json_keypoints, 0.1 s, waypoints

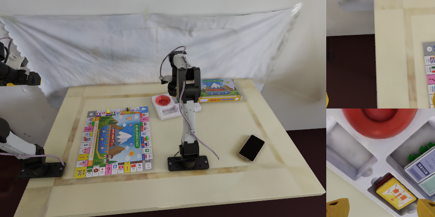R 405 -326 129, 0 -1 -100, 87 -49 0, 59. L 275 390 328, 52 0 -85, -1 -100 0, 94. Camera -437 -198 863, 70 -4 -72, -5 -100 1
{"right": {"points": [405.3, -325.4, 249.0, 370.3, -307.0, 129.1, 439.1, -345.7, 129.0]}, "left": {"points": [212.7, 390.7, 430.3, 274.7, 333.5, 327.7, 275.9, 447.5, 328.2]}}

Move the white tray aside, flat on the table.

{"right": {"points": [400.6, -325.3, 239.0, 366.0, -306.9, 119.2, 433.5, -345.3, 118.9]}}
